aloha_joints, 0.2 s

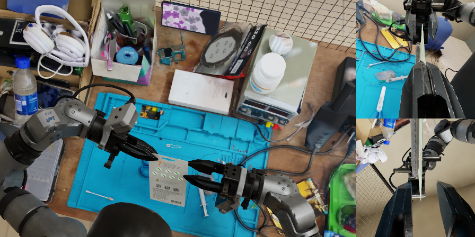R joints -26 -68 14 -24 -92 -30 -51, 203 -38 217, -2 100 -4, -90 -1 44, 25. L joints -52 75 -20 -18 -88 52 -52, 209 40 224, -13 -96 -24, -90 1 44, 1. Camera 76 -48 1021, 26 8 -96, 28 -96 0
[-0.906, 1.311, -0.354, -0.318, -1.537, 0.910, -0.907, 0.01, -0.460, -1.190, 0.251, -0.424, -1.599, -0.517, -0.883, 0.32]

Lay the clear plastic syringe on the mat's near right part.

[-0.906, 1.311, -0.350, -0.314, -1.539, 0.907, -0.903, 0.00, -0.357, -1.275, 0.177, -0.361, -1.619, -0.476, -1.023, 0.33]
